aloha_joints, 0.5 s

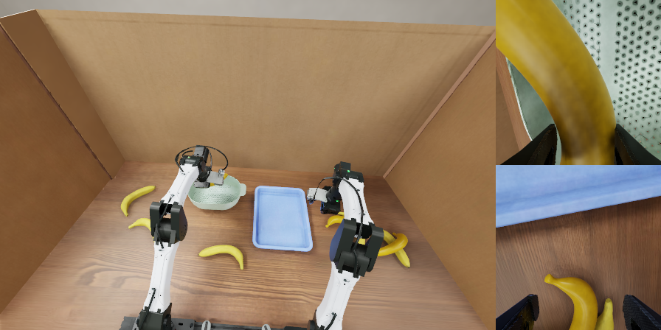R joints -12 124 115 -72 -6 -93, 449 -336 141, 17 5 -98, 97 -18 16, 58. L joints -5 144 140 -64 0 86, 571 207 111, 37 -2 -93, -93 0 -37, 39. Camera -49 -19 901, 69 3 -72, 6 -100 2
[-0.089, 2.521, 2.442, -1.119, -0.008, 1.502, 0.42, -0.208, 2.172, 2.002, -1.249, -0.098, -1.618, 0.63]

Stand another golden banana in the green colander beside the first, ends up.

[-0.100, 2.526, 2.351, -1.031, -0.070, 1.513, 0.00, -0.268, 2.312, 2.098, -1.244, 0.126, -1.788, 0.63]
